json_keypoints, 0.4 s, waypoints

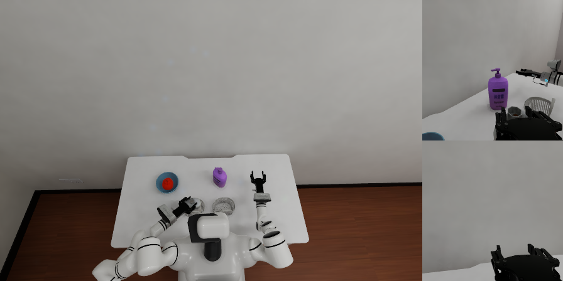R 481 -320 139, 100 -5 2, -5 -100 -4, 62. L 298 101 198, 65 -70 -31, -73 -68 -1, 47. Camera -105 20 1464, 54 -3 -84, -5 -100 1
{"right": {"points": [361.6, -314.0, 136.4, 483.4, -278.9, 140.3, 479.5, -360.7, 136.9]}, "left": {"points": [220.2, 185.0, 235.5, 273.4, 78.8, 198.0, 322.6, 124.2, 198.9]}}

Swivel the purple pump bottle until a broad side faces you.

{"right": {"points": [341.1, -258.8, 161.5, 459.9, -221.0, 138.5, 457.3, -302.9, 136.5]}, "left": {"points": [197.4, 261.1, 255.6, 247.4, 153.2, 218.0, 298.9, 198.4, 219.0]}}
